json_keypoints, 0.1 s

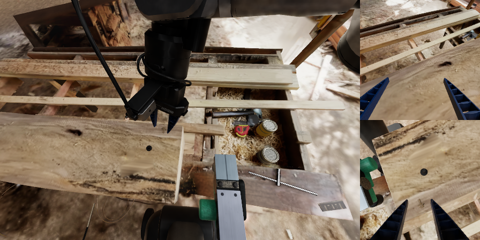R 298 84 248, -39 18 -90, 41 91 0, 41. L 247 510 326, 70 -40 -59, -48 -88 2, 101. Camera 134 2 599, 46 8 -88, 6 -100 -6
{"right": {"points": [344.9, 62.0, 356.1, 285.3, 55.7, 247.7, 310.5, 111.4, 247.9]}, "left": {"points": [162.0, 558.3, 396.4, 217.4, 457.4, 327.1, 275.6, 563.4, 324.8]}}

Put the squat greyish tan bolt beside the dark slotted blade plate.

{"right": {"points": [346.3, 61.8, 348.9, 287.4, 55.2, 240.3, 312.5, 110.4, 240.2]}}
